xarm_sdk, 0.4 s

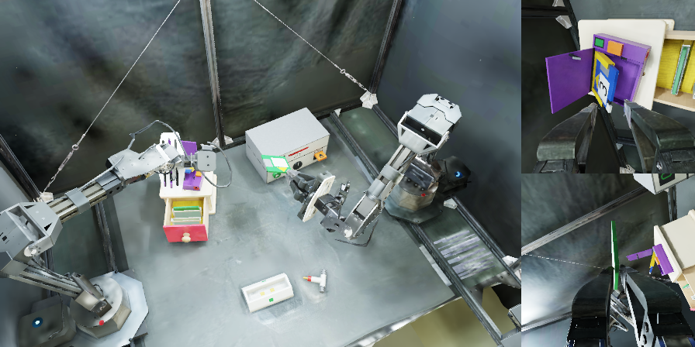R 91 -86 213, 97 26 0, -10 37 -92, 5. L 231 182 212, 49 -22 -84, -80 27 -54, 26. Camera -480 242 1075, 56 -24 -80, -39 -92 0
right.set_servo_cartesian([90.7, -86.1, 213.0, -90.2, 22.5, -74.9])
right.set_gripper_position(64)
left.set_servo_cartesian([231.2, 182.2, 211.7, -147.4, -2.5, -110.2])
left.set_gripper_position(371)

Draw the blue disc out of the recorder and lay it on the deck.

right.set_servo_cartesian([90.8, -85.9, 213.2, -90.1, 22.5, -74.9])
right.set_gripper_position(0)
left.set_servo_cartesian([233.3, 191.3, 197.8, -149.3, 0.9, -120.0])
left.set_gripper_position(381)
